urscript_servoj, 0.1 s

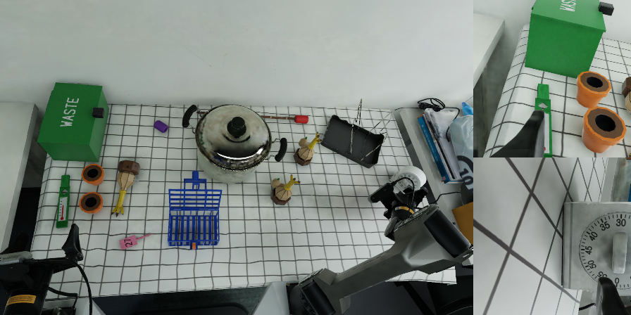R joints -62 118 -45 -25 -44 -75, 267 -688 68, 64 -64 -43, 25 -36 90, 28. L joints 5 -1 1 -12 21 1, 177 292 161, 95 -1 -30, 4 -99 16, 100. Camera -1 12 864, 44 -19 -88, -10 -98 16
servoj([-1.0743, 2.0512, -0.7829, -0.4365, -0.7765, -1.3010]) # right
rq_move(184) # right
servoj([0.0801, -0.0190, 0.0214, -0.2103, 0.3679, 0.0206]) # left
rq_move(0) # left

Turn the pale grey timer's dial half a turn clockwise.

servoj([-1.0440, 2.0527, -0.7823, -0.3576, -0.7708, -1.3416]) # right
rq_move(183) # right
